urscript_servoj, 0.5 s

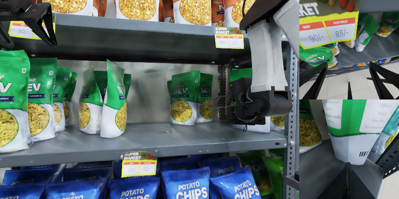R joints 1 112 16 76 45 10, 340 -410 65, 69 -69 -23, -70 -71 7, 0. L joints 3 30 51 -54 11 7, 199 278 277, 83 -15 -55, -18 -98 0, 97. Camera -150 64 156, 99 -16 -3, -16 -99 0
servoj([0.0203, 1.9510, 0.2851, 1.3309, 0.7821, 0.1711]) # right
rq_move(255) # right
servoj([0.0443, 0.5320, 0.8913, -0.9510, 0.1870, 0.1267]) # left
rq_move(3) # left

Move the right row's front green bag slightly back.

servoj([-0.0101, 1.8470, 0.2680, 1.2553, 1.0144, 0.2566]) # right
rq_move(0) # left
